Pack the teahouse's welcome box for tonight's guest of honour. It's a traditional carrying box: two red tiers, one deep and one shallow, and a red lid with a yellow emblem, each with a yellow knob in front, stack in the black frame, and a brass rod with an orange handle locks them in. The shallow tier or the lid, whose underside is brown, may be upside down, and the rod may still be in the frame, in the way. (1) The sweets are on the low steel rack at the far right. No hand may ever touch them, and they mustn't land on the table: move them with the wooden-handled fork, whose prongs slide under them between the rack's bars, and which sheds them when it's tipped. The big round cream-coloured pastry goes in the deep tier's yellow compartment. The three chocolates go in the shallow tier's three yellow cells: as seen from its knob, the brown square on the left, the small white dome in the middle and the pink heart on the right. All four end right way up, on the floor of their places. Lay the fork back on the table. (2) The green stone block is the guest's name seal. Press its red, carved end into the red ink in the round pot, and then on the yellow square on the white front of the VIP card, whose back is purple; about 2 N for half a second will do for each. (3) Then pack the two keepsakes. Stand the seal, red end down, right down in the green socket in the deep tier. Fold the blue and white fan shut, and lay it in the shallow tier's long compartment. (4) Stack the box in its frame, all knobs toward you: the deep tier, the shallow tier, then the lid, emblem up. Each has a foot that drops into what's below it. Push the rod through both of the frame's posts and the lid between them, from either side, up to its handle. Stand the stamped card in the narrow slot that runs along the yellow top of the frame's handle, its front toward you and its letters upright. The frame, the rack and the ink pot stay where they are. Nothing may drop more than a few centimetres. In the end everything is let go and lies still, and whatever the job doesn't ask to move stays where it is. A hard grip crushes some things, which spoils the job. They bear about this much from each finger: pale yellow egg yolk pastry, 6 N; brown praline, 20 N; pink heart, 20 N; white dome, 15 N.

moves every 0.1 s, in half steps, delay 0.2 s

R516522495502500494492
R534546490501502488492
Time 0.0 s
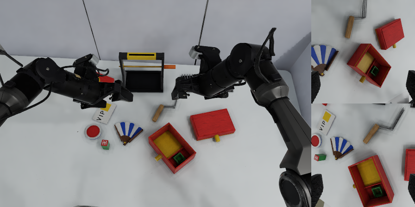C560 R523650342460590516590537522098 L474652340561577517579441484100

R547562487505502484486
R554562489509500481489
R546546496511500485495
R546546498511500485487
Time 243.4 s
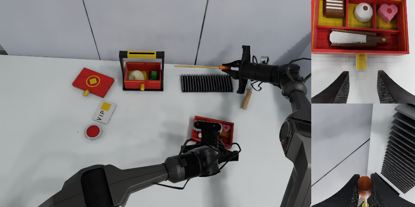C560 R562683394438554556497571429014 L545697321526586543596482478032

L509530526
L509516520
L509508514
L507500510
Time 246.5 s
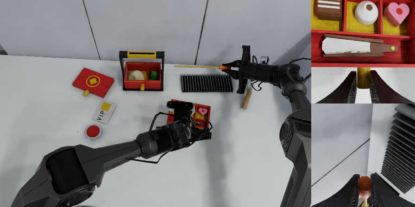C560 R562683394438554556497571429014 L521688337523587544597483482015

L440466539502500494490
L444468537
L442470537
L440472539504500496490
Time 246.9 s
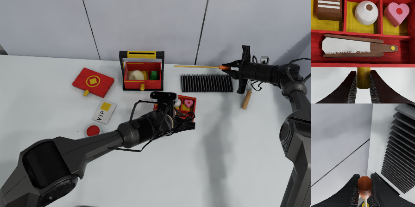C560 R562683394438554556497571429014 L509686343523587544597483483015

L444472537
L442476539
L440478539504500496490
L446480537504500496490
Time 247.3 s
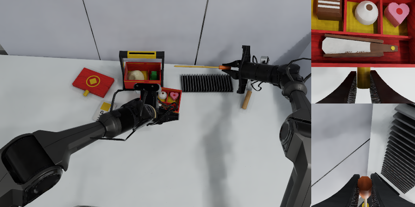C560 R562683394438554556497571429014 L499684348522587544597483484015

L450482535504500496490
L456482532504502496490
L467482528504502494490
L477484521506502494490
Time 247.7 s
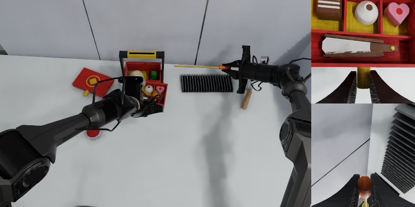C560 R562683394438554556497571429014 L487684354521587544598483486015

L483486519506502494490
L497488522506502496490
L507488526504502496490
L511488523504502496490
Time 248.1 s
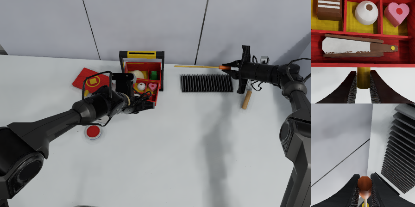C560 R562683394438554556497571429014 L483685357522587544597483485015

L513492521
L511496519
L511496521
L509496518
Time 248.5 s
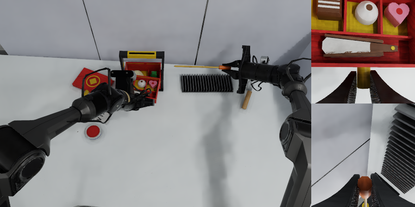C560 R562683394438554556497571429014 L484685359523586545597482485015

L509494518
L509494516
L509494512
L508492508
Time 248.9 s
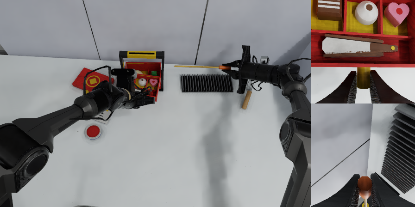C560 R562683394438554556497571429014 L484686361523586545597482485015

L508492506
L508490506
L508490506
L506492506
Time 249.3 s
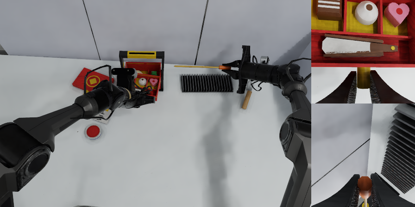C560 R562683394438554556497571429014 L484686362523586545597482485015

L504496502
hold
hold
hold
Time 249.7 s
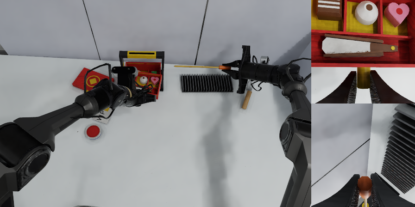C560 R562683394438554556497571429014 L485685363524586546597481484015

L501498512502498500490
L503498522502494500490
L503498528
L501498528
L499498522
L499498518
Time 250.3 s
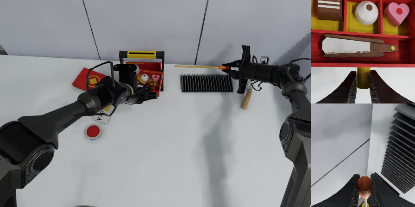C560 R562683394438554556497571429014 L486684366523585547597481486015

L499498510
L498500506
hold
hold
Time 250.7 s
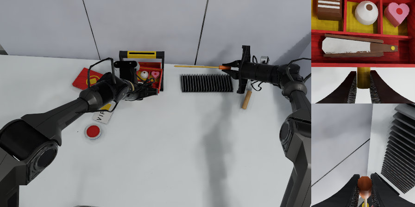C560 R562683394438554556497571429014 L486684368523585547597481486015

L492498500
L486496501
L482498501
L484496499502502500490
L490492501
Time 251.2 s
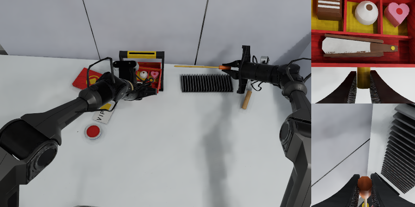C560 R562683394438554556497571429014 L484685368522586546597482486015

L492492502
L494492504
L494492504
L495492512
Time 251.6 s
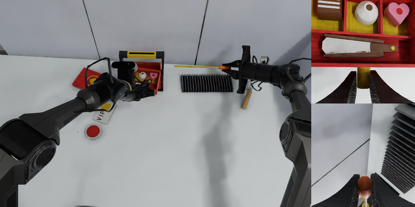C560 R562683394438554556497571429014 L484686368523586546597482485015

L497492520
L505492522502496498490
L511496521500494500490
L511502511498494502490
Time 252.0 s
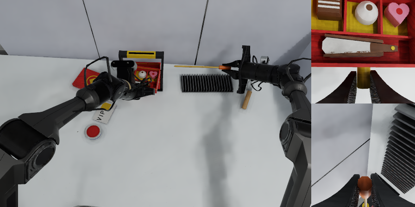C560 R562683394438554556497571429014 L484684370524585547597481485015

L512506505498492502490
L512508505498490502490
L512508503498492502490
L514506503498492502490
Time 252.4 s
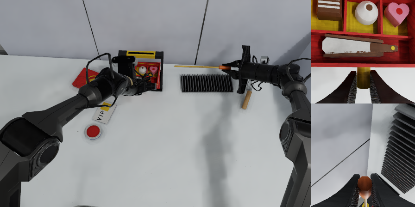C560 R562683394438554556497571429014 L485683373521585549598481491015

L514506501498490502490
L514506501498490502490
L514506499498492502490
L510506497
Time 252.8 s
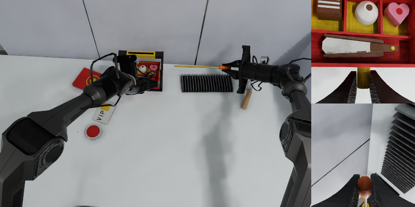C560 R562683394438554556497571429014 L486684374519585549598481496015

L508506498
L508506496
L506506496
L506506496
